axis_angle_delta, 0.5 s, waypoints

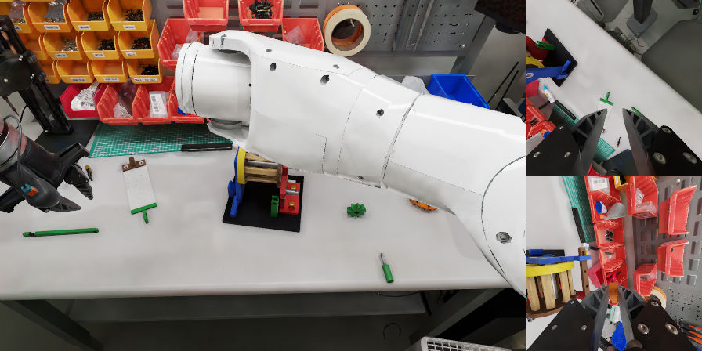R 622 105 314, 81 2 -58, 58 -6 81, 11. L 400 405 218, 23 -14 -96, -69 68 -26, 22. Camera 85 38 672, 67 7 -74, 10 -99 0

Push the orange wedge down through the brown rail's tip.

right position: 1.4 2.0 0.0; rotation: 0.79 -0.06 -0.60 21.3; gripper: 0.0
left position: 0.0 0.0 0.0; rotation: -0.93 0.06 -0.36 0.1; gripper: 2.3
